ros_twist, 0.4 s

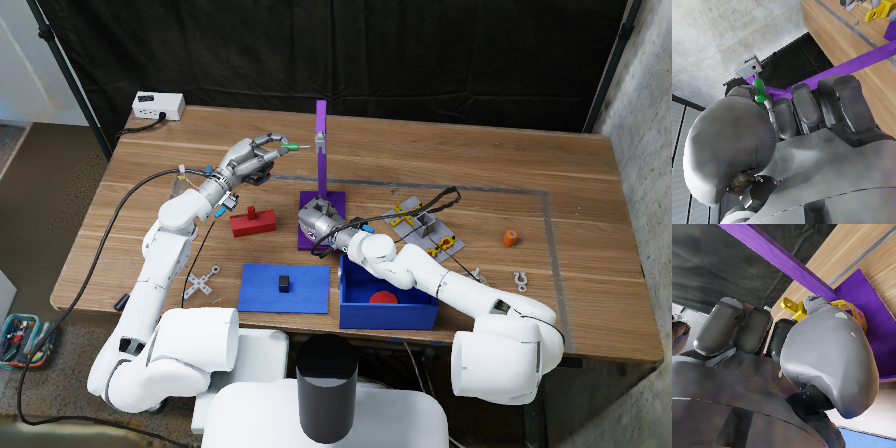R 591 101 99, 93 4 -38, 3 -100 -3, 17, tips 13 -146 236, 16 -175 240, 17 -136 140, 37 -141 133, 51 -143 120. L 569 172 325, 14 -98 16, 94 8 -33, 13, tips -33 151 235, -32 172 236, -8 145 143, 13 145 141, 30 153 122. Camera -339 -14 1292, 59 5 -81, 9 -100 1

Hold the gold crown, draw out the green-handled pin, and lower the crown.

right_twist: {linear: {x: 0.001, y: 0.002, z: 0.002}, angular: {x: 0.00, y: 0.00, z: 0.00}}
right_gripper: {position: 0.000}
right_thumb: {thumb_x: 0.000, thumb_y: 0.000, thumb_z: 0.000}
right_index: {index_x: 0.000, index_y: 0.000, index_z: 0.000}
right_middle: {middle_x: 0.000, middle_y: 0.000, middle_z: 0.000}
right_ring: {ring_x: 0.000, ring_y: 0.000, ring_z: 0.000}
right_little: {little_x: 0.000, little_y: 0.000, little_z: 0.000}
left_twist: {linear: {x: 0.000, y: 0.000, z: 0.000}, angular: {x: 0.00, y: 0.00, z: 0.00}}
left_gripper: {position: 0.000}
left_thumb: {thumb_x: 0.000, thumb_y: 0.000, thumb_z: 0.000}
left_index: {index_x: 0.000, index_y: 0.000, index_z: 0.000}
left_middle: {middle_x: 0.000, middle_y: 0.000, middle_z: 0.000}
left_ring: {ring_x: 0.000, ring_y: 0.000, ring_z: 0.000}
left_little: {little_x: 0.000, little_y: 0.000, little_z: 0.000}
